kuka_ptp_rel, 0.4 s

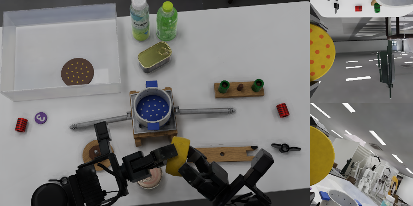R joints 7 -37 35 -106 -84 -4 29, 384 -46 214, 62 75 21, 50 -18 -85, 106. L joints -5 18 -19 -92 99 53 -13, 390 -42 208, 32 -94 9, -8 7 99, 88. Camera 217 14 1034, 33 -1 -94, -3 -100 0

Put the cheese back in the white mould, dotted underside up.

R: PTP_REL {A1 4.04, A2 -4.95, A3 -2.12, A4 -1.51, A5 -1.55, A6 -1.24, A7 3.44}
R: GRIP(106.6)
L: PTP_REL {A1 -0.80, A2 1.30, A3 0.73, A4 0.85, A5 0.44, A6 1.01, A7 -1.17}
L: GRIP(80.8)
